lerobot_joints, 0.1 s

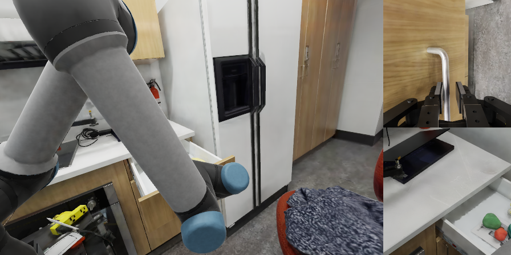R joints -219 -45 115 -137 -50 -34, 536 -58 -112, 17 69 -71, -17 -69 -71, 17. Camera 190 -450 355, 63 71 -32, 71 -69 -13
{"j1.pos": -219.0, "j2.pos": -44.7, "j3.pos": 114.8, "j4.pos": -137.0, "j5.pos": -50.1, "j6.pos": -33.8, "grip.pos": 20}

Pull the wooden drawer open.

{"j1.pos": -221.7, "j2.pos": -44.8, "j3.pos": 113.5, "j4.pos": -133.7, "j5.pos": -51.4, "j6.pos": -36.9, "grip.pos": 20}
